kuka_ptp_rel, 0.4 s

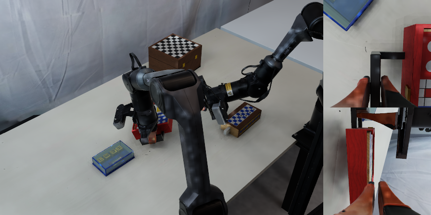R joints 44 104 -35 0 -43 -88, 316 12 125, 67 65 -37, 27 24 93, 0. L joints -11 117 -78 -11 62 -54, 330 149 61, -13 -11 -99, 66 -75 0, 10. Camera -301 715 870, 56 -54 -63, -70 -72 0

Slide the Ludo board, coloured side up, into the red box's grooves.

R: PTP_REL {A1 -0.16, A2 -7.86, A3 2.93, A4 -0.44, A5 4.97, A6 0.32}
L: PTP_REL {A1 -0.87, A2 4.40, A3 -8.22, A4 4.76, A5 -0.77, A6 6.25}
L: GRIP(0.0)
